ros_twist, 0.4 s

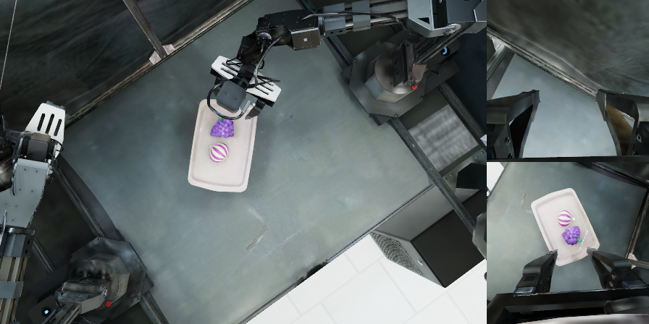R 147 -61 187, -23 51 -83, 90 44 2, 60. L 334 290 234, 59 -2 -81, 42 -84 34, 60. Camera -18 26 1007, 6 -4 -100, -57 -82 0

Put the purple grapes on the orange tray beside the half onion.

finished: true
